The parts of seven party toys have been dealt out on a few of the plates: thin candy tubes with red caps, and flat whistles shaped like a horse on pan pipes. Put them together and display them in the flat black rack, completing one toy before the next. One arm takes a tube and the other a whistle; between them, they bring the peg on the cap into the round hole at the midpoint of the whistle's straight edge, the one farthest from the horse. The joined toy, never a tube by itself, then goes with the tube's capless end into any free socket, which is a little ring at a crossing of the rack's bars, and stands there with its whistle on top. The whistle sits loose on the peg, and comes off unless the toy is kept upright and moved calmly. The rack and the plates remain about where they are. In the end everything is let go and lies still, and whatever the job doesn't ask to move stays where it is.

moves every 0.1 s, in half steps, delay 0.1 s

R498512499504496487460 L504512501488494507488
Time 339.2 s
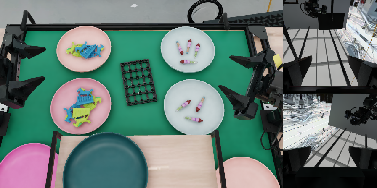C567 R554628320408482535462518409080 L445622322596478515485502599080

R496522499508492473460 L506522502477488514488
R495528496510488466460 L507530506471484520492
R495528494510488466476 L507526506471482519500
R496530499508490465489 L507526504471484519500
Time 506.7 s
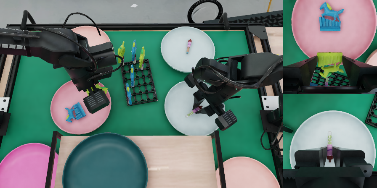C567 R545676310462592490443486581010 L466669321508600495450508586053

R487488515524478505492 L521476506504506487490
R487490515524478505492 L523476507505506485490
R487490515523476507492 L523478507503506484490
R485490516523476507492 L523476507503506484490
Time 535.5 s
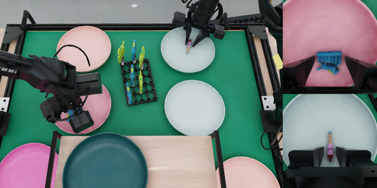C567 R547684376474587459405483525024 L452684312502600499549498413067

hold
hold
hold
R500502500498498499476 L500500500500500500460
R500502500498498499476 L500500500500500500460
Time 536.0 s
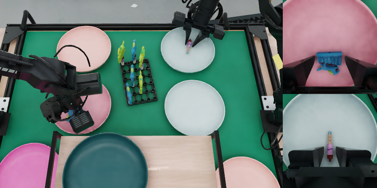C567 R547684376474587459405483525013 L452684312502600500549499413055

R500500500500500500488 L500502500500500500460
R500500500500500500492 L500500500500500500460
R500500500500500500492 L500500500500500500460
R502500501501500498492 L500500500500500500460
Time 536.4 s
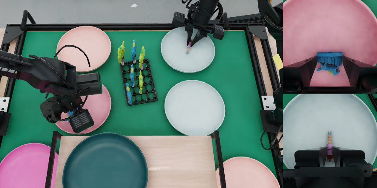C567 R547684376474587459405483525010 L452684312502600500549499413054

hold
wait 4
R499488498503496503492 L498488501494496498490
R499478498507494504492 L498476499490490497490
R497470497509492505492 L498470499489488497490
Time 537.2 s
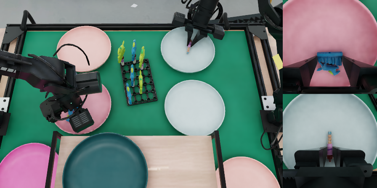C567 R547682376474588460404482523010 L452682312503600496552495414054

R496470499509494505492 L498470499490490497490
R493474496514490508492 L502472501483482495490
R493478489517486512492 L504474501476476495490
R490478484521482513492 L507476504473472494490
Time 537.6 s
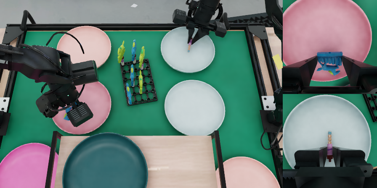C567 R546678374472590465404476514010 L452676312507599486562484423054

R488478486521482513492 L509478505473472494490
R486482483522482511492 L513480504473472492490
R486482483521484513492 L513480506473472492490
R486482483519484512492 L515480507473472492490
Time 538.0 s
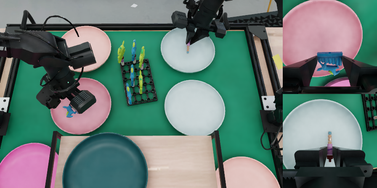C567 R543674371469592475405467499010 L454672313516594470574469440054

R486482485519482512492 L515480505471474493490
R486482483521482513492 L517480505471472493490
R487482481521482513492 L517480507473472494490
R486482483521484513492 L519480508473472492490
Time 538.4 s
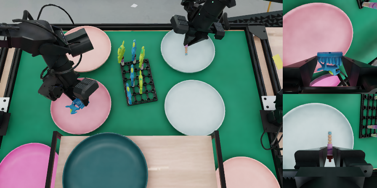C567 R541671367464592483410461482010 L457668314527586456582456464054

R484482483521484513492 L519482508473472492490
R485484481521484513492 L523482507473472494490
R487484481519484512492 L523482507473474494490
R487482481519482512492 L524482509473474494490
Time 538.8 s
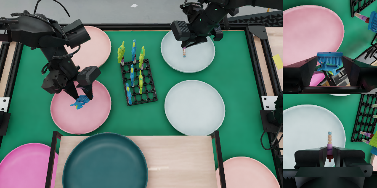C567 R538668363458590491416457467010 L462665316540576448585448489054

R484482483521482513492 L524484509473474494490
R484482483521484513492 L524484509475474494490
R485484481521484513492 L525484508475476492490
R487482481521482513492 L524484509477476493490
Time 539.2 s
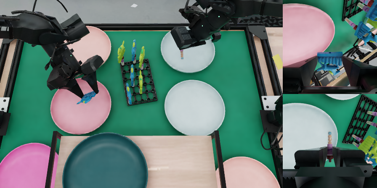C567 R535665359451587498424456451010 L467662318553564444582444514054

R485482481519482512492 L526482510477476493490
R485482481519484512492 L527484508476478495490
R485482481521484513492 L526484510476478495490
R487484481521482513492 L524486509479478494490
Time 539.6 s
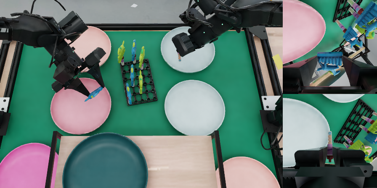C567 R532662355444583503434458437010 L472659320564553444576445535054

R487482481521482513492 L526484510481478494490
R487482481521484513492 L526484510481480494490
R485480481519484512492 L526482510479480494490
R485482481519484512492 L525484508479480494490
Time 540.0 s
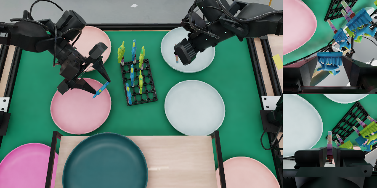C567 R530659352437577508446463424010 L477656322574543448567449554054

R485482481521482513492 L527484508479480494490
R485482481521482513492 L525484508481482494490
R487480481521484513492 L526484512481482494490
R487480479521484513492 L526484510480482496490
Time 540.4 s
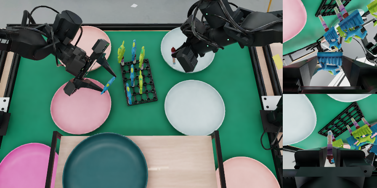C567 R527656348430571510459471414010 L482653324582533454557455568054

R487480481519484512492 L524486509482482497490
R491486489512490508492 L515492507489488497490
R491486489512490508492 L515492507489488497490
R490482484518486510492 L520486508485484495490
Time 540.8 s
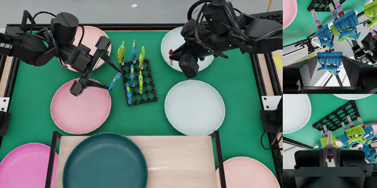C567 R525654345425565510468477408010 L486651325587527459549460578054

R487480481521482513492 L525482508480482496490
R487478479521482513492 L524482509480482496490
R489476482519484512492 L522484509481482494490
R488474484521484513492 L522482509481482494490
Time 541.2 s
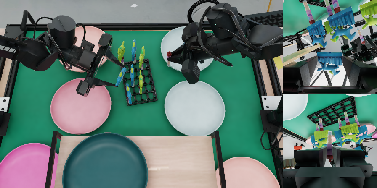C567 R522650341419558510481489403010 L491648327593520468537470588054

R489472486521484513492 L520478508481480494490
R491472487521482513492 L520476508481480494490
R496478493514488508492 L513486504487488496490
R499488498507494504492 L507492504492494498490
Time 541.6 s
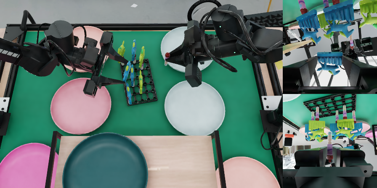C567 R520645338414550507493501400010 L495644328596514477525481595054

R500494500
R500494500
R500496500
R500496500
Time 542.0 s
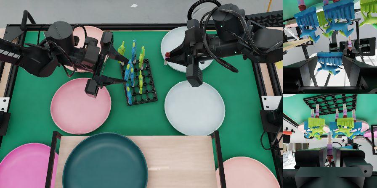C567 R520645339414550507493502400010 L495644328597513478524481595054

R500496500
L505494504
L524482509494500498490
L548468521490500497490
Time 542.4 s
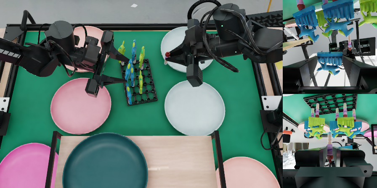C567 R520645339414550507493502400010 L497643329597513478524482595054

L569456529485502493490
L578446534483502493490
L581444531483502493490
L577448529483502495490
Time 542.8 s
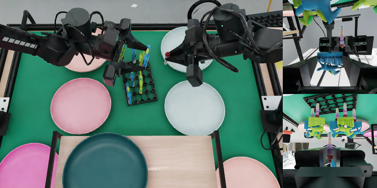C567 R520645339414550507493502400010 L512633336597506476524491597054

L568454525485504495490
L551462519487504496490
L530478511492502498490
L511492505
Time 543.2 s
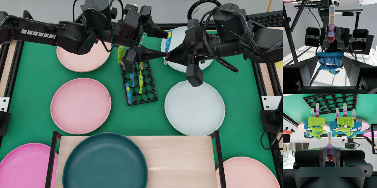C567 R520645339413550507493502400010 L523626340597501474526499597054

hold
hold
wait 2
R502490501499500498492
R504478501497500495492
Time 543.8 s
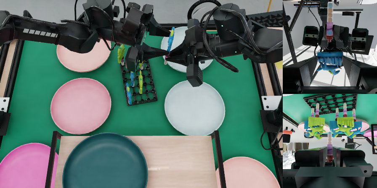C567 R520644339414550507493501400010 L523626340597501474526500597054

R504470501497500495492
R504474501495500494492
R503482503
R501488502
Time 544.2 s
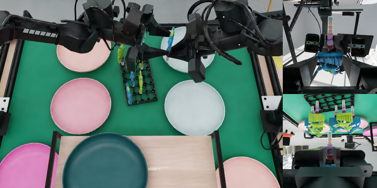C567 R521639339416553505493499400010 L523626340597501474526500597054

R502494501
R505496497
R502500494
R498498493
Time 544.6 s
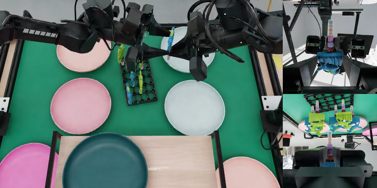C567 R522638338416553505493499400010 L523626340597501474526500597054

R494498498
R493498502
R496498505
R498498506
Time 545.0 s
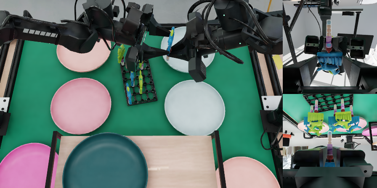C567 R521638338416554505493499400010 L523626340597501475526500597054

R502496507
R505496506
R504496501
R503494497
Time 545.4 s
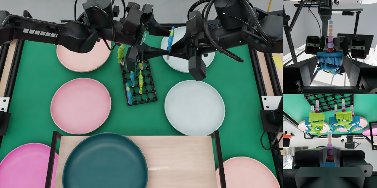C567 R521638339416554505493499400010 L523626340597501474526499597054

R499492496
R497492497
R496492499
R497492503
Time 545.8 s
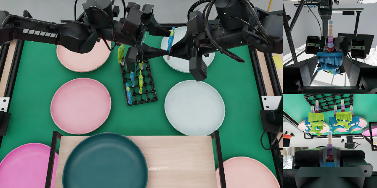C567 R521638338416554505493499400010 L523626339597501474526499597054

R499494504
R499494502
R498494499
R498494499
R500494500
R500496500
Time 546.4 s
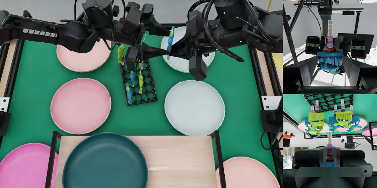C567 R521637338416554505493499400010 L523626340597501474526499597054

hold
hold
L500500500500500500515
L500498500501500498515
